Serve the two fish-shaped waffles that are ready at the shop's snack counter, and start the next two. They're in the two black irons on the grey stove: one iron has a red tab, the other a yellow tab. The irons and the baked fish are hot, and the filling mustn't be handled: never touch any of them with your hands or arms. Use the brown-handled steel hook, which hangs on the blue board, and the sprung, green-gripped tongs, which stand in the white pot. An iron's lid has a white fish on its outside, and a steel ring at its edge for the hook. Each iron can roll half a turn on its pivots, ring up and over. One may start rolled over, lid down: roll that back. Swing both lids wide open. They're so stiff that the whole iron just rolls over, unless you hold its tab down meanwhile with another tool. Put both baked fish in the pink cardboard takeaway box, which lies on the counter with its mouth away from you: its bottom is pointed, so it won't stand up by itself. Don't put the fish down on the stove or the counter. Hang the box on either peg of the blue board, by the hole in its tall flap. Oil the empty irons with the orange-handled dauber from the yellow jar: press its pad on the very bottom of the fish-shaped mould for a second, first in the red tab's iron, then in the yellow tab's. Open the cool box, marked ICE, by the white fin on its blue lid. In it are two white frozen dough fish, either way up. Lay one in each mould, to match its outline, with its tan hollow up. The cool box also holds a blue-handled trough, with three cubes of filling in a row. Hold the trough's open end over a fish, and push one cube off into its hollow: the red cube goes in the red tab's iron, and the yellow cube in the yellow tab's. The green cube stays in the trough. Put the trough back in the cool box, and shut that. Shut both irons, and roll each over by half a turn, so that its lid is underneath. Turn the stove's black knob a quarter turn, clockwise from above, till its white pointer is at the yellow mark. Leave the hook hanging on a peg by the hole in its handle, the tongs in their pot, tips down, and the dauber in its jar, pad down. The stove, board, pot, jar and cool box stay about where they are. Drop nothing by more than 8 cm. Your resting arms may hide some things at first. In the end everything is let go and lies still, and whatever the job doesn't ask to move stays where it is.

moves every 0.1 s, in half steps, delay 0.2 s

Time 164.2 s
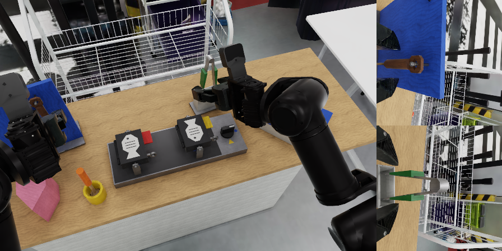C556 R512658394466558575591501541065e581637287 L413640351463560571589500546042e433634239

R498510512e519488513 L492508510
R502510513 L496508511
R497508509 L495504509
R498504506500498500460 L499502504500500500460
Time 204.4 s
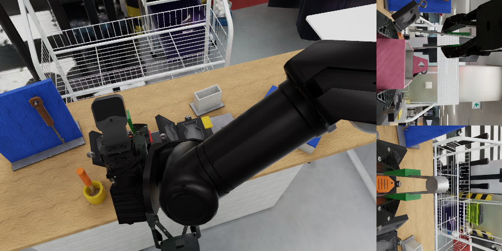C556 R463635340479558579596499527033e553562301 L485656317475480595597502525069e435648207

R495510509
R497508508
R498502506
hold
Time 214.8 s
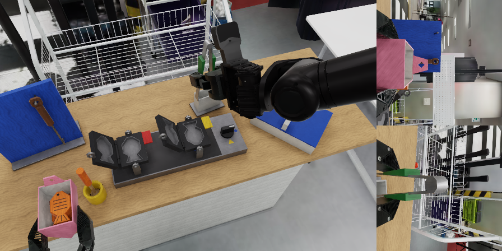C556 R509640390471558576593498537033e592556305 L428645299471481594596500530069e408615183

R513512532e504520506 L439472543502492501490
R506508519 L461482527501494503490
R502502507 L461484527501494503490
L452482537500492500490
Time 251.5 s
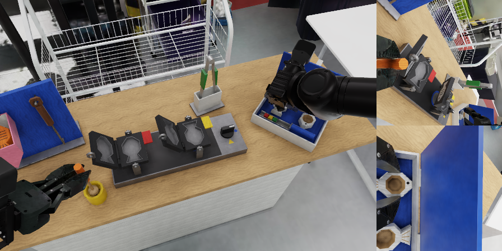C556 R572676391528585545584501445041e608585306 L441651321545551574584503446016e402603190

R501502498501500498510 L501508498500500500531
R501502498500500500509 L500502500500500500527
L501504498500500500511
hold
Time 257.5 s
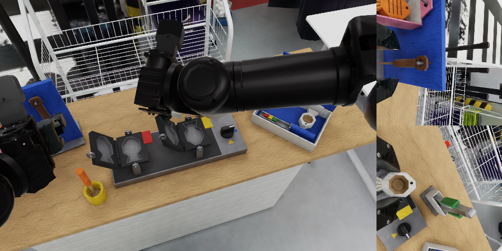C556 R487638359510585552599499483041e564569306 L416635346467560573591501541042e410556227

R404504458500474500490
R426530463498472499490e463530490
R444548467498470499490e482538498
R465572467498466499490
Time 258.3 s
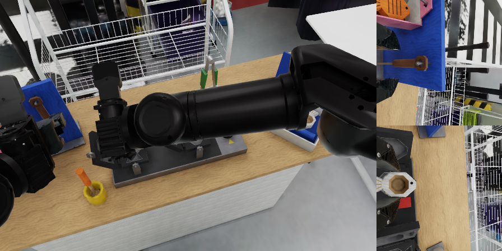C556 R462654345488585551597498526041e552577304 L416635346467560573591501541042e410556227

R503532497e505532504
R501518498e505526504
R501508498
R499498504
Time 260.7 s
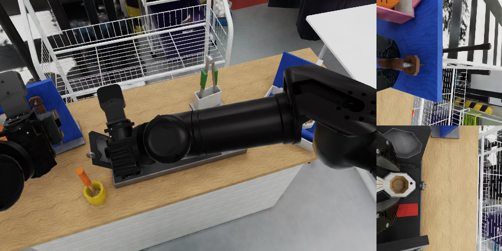C556 R462662344485584552595498530048e554584305 L411642354466560573591500542017e412559235

R508440503502502501500
R516432503
R516436503499502502500
R525438506497506501500
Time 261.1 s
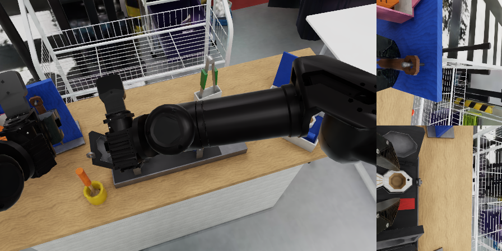C556 R464652345486584552596498529048e557580306 L411642354466560573591500542017e412559235

R534440507498508499500
R525456506
R535480508499508502500
R559496511497512501500
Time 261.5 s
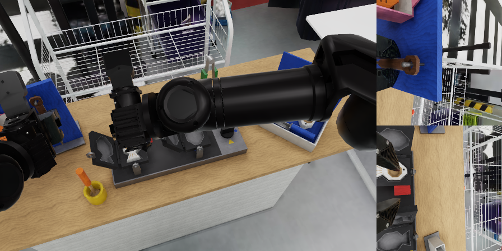C556 R470642346489585552597498525048e562576307 L411641354466560573591500542017e412559235

R544500508498508499500e532476504
R541508503498508499500e527476502
R557510513500512500500
R574520518498516499500
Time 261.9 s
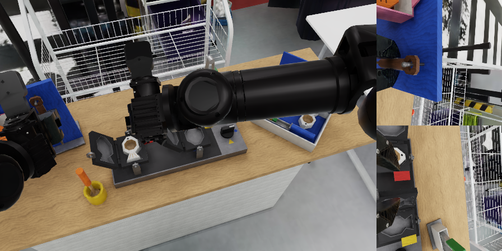C556 R479641348492585552598499518048e570573309 L411641354466560573591500542017e413559235

R546516507498510499500
R546516507498508499500e527488501
R559518511498512499500e538484500
R573518520498516499500
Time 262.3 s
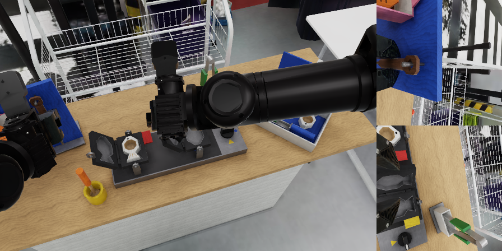C556 R491644351496586551600499509048e578572309 L411641354466560573591500542017e413559235

R547514509498510499500
R550514508498510499500
R560518509498512499500
R573522516498516499500e544492496
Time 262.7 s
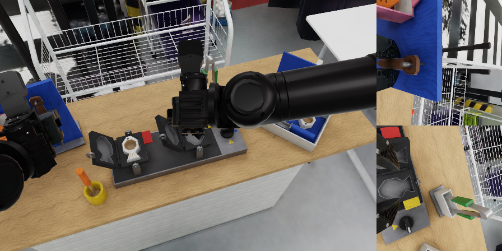C556 R502646354501587550600499500048e585571309 L412641354466560573591500542017e413559235

R548516508498510499500e527486496
R549512510498510499500
R561514514497512501500
R572520518497516501500
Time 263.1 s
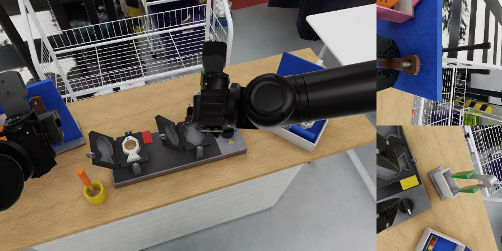C556 R514650357505587549600499491048e593571309 L412641354466560573591500542017e413559235

R549516510497510501500
R547516509497510501500
R559518511498512499500
R571522515498514499500
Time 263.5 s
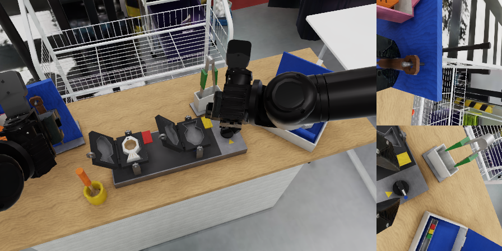C556 R526652360509588547598500482048e601572308 L412641354466560573591500542017e413559235

R549516510497510501500
R549514510497512501500e524496491
R559516513497514501500e528496490
R570518517498514499500
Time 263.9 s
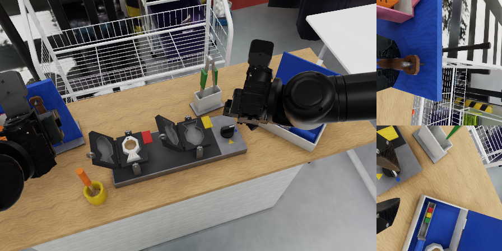C556 R538656363512589544596500473048e607573306 L412641354466560573591500542016e413559235

R549514510498510499500
R549514512499512502500
R560516516499514502500
R573522516497516501500
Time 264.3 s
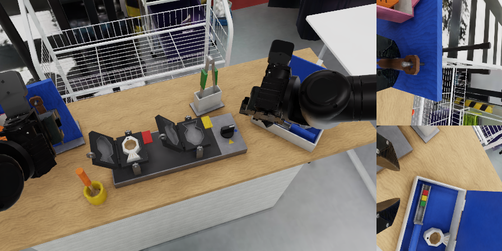C556 R549658366516589542594500465048e613573303 L412641354466560573591500542016e413559235

R551516513498510499500
R551516513498510499500
R559518513497512501500
R573522516497516501500
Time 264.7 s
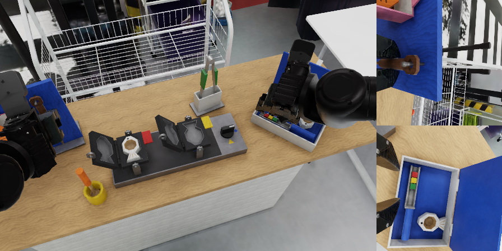C556 R560661368519590540590500457048e618575301 L412641354466560573591500542016e413559235

R551516511499512502500
R547516509499510502500
R549516512497510501500
R551516511498512499500
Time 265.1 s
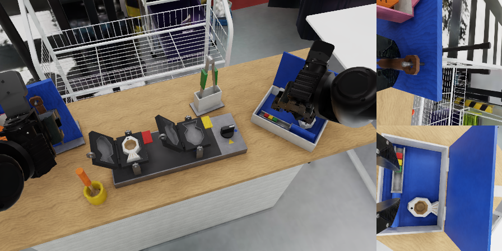C556 R572665371521590537586501449048e623576299 L412641354466560573591500542016e413559235

R541514509498510499500
R532512506500508500500
R518506504
R514506503
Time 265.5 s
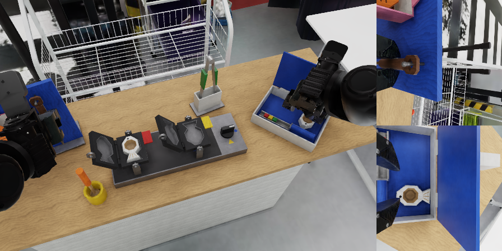C556 R581667373524591534582500443048e626578297 L412641354466560573591500542016e413559235

R515506505499502502500
R520508504
R516506503498504499500
R514506503
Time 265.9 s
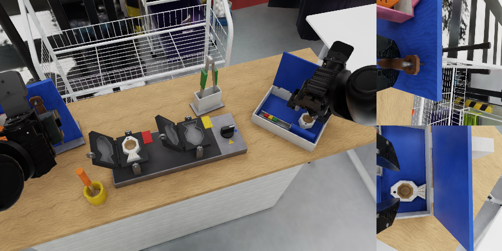C556 R584668374524591534581501442048e627578296 L412641354466560573591500542016e413559235

R514506503500504500500e506512496
R515506501e508512496
R508504501
hold
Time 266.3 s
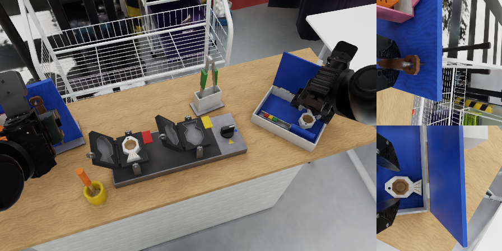C556 R587669375525591533580500440048e627579296 L412641354466560573591500542017e413559235

hold
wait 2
R499516502498502499500 L504494489
R499534504 L509488480
R502536501 L511488472
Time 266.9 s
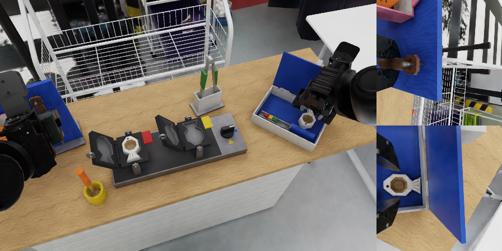C556 R588670375525591533580500439048e628580296 L412641354466560573591500542017e412559235

R505526497 L509490472
R503516499 L508492475
R502510501 L500490487
R502510501 L497490491
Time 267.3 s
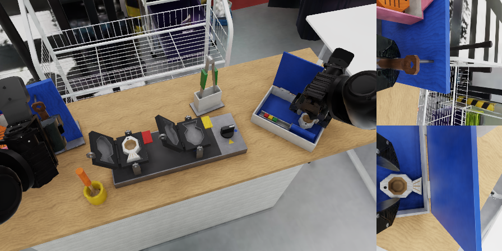C556 R587675375525591532579500439048e626581297 L415640349467561573591500541017e411558231

R502510501 L497490491
R503512499e503514497 L496490488
R503510499e503514497 L497490489
R501510498 L497490489
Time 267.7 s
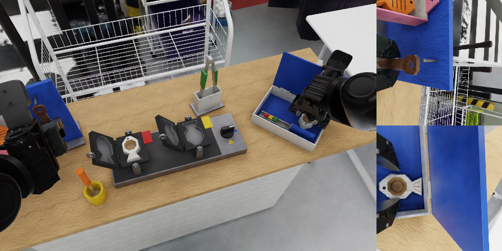C556 R588677376525591532579500439048e625582298 L417639346467561573591500541017e410557229

R502506501 L497490491
R500504500 L493492496
L490494499
L489494501
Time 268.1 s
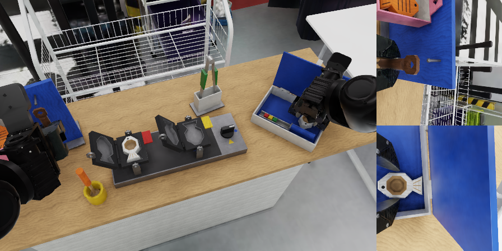C556 R588678376525591532579500439048e625584297 L418639344467561573591500541017e409557227

L489494501
R500500500499500502460 L491494501
R500500500499500502460 L491494501
R502500501500500500460 L493496502
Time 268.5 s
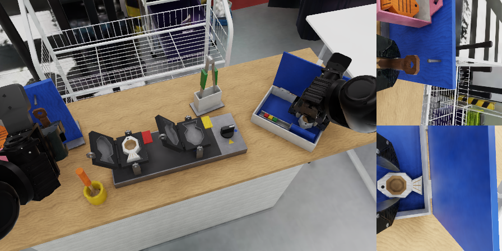C556 R588678376525591532579500439041e625584297 L418638344467560573591500541017e409557227

R502500501500500500460 L493496502
R502500501500500500460 L494496500
L494496500
L494496500
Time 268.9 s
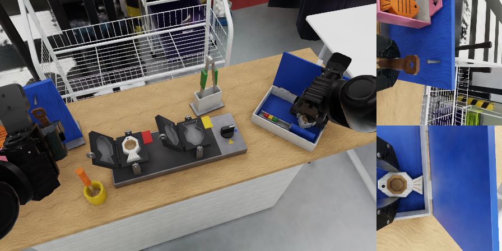C556 R588678376525591532579500439041e626584297 L417638344467560573591500542016e409557227

L495496503
L493496502
L496498501
L496498501
L496498501
L496498501
L496498501
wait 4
R499484497
R497466495
R487450494
R482444492
R465456491499492502490
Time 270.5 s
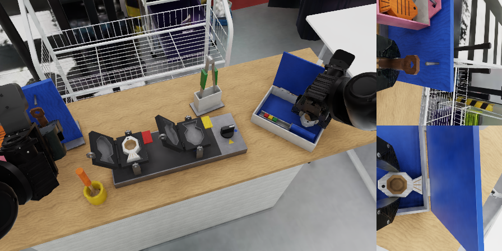C556 R588673375525591532579499439041e627582297 L417638344467560573591500542016e409557227

R453470489499486502490
R438478484500480500490
R428478482500478500490
R427480484500478500490
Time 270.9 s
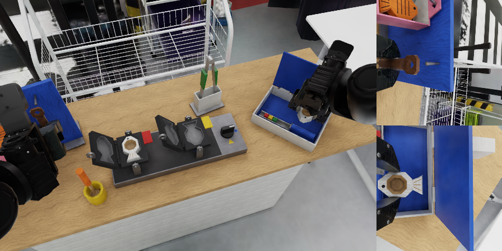C556 R580667372522592533584499445041e626580297 L417638344467560573591500542016e409557227

R429478485502478501490
R428478482502476501490
R426478482500476500490
R453486491500486500490
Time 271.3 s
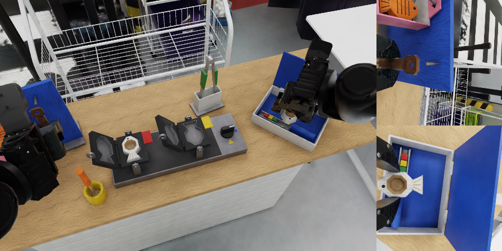C556 R566663369517592536591500459041e623578299 L417638344467560573591500542016e409557227

R453486491500486500490
R440484484500480500490
R424478481500476500490
R451486488500486500490
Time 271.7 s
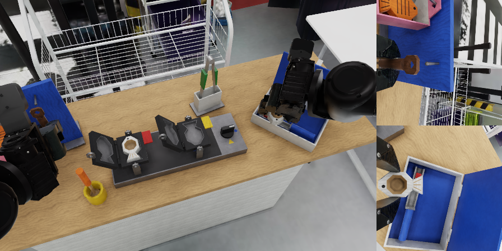C556 R556660366513592538596499471041e619576301 L417638344467560573591500542016e409557227

R451490488501486503490
R440490484500480500490
R422488481500476500490
R450490492502486501490
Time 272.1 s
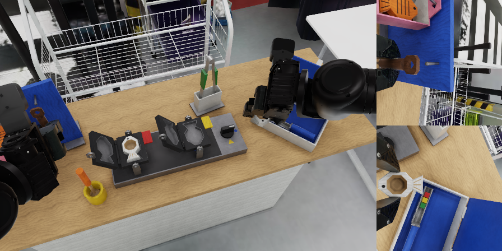C556 R545658363508592539599499483041e615575303 L417638344467560573591500542016e409557227

R453494491500486500490
R437494486500480500490
R424492481499476502490
R455494489500486500490
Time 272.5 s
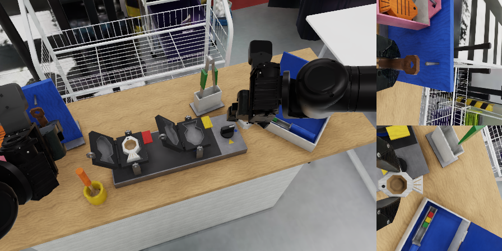C556 R533657361503592540600499496041e609574305 L417638344467560573591500542016e409557227

R454494491502486501490
R437496486500482500490
R422496481500476500490
R453496489500486500490
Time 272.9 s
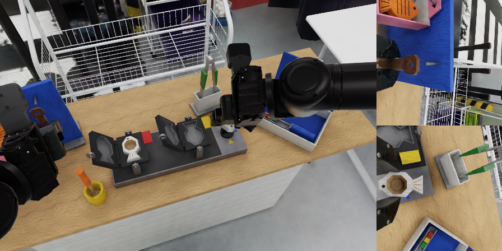C556 R522657358498592540600498509041e602573307 L417638344467560573591500542016e409557227

R461498491500488500490
R453498491500486500490
R447496487501484503490
R461496491502488501490e480512504
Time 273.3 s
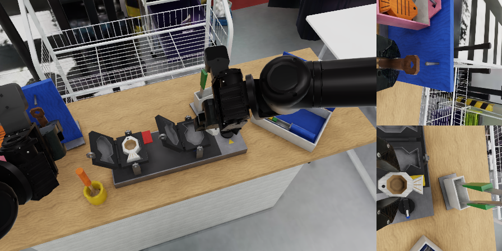C556 R512656355494592539598498520041e595573309 L417638344467560573591500542016e409557227

R478498495500494500490e489512503
R479502493499494502490
R478504495500494500490
R477504492500494500490
